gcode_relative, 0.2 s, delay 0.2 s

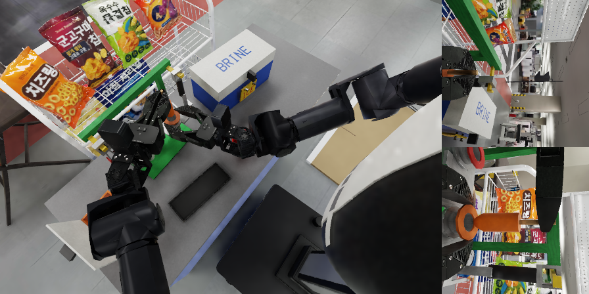R 554 8 111, 97 21 -12, 21 -98 0, 55. L 550 6 227, 45 -89 -6, -89 -45 1, 7. Camera 197 207 704, 26 -33 -91, -79 -62 0

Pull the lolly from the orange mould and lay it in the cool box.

T1 G91 G1 X0.0 Y0.0 Z0.0 A0.0 B0.0 C0.0 S14.2
T2 G91 G1 X1.6 Y0.3 Z-0.6 A0.1 B0.1 C0.2 S0.0
